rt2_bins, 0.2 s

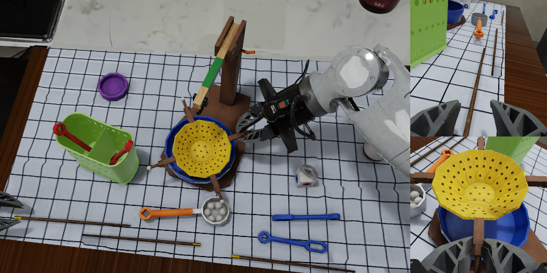R 419 -65 119, -16 70 -69, 87 43 23, 13. L 231 382 63, 6 -89 -45, -98 -14 15, 29. Camera 88 -12 806, 42 3 -91, 8 -100 0

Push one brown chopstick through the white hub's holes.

0 135 128 124 121 141 128 255 129 137 121 137 118 118 166
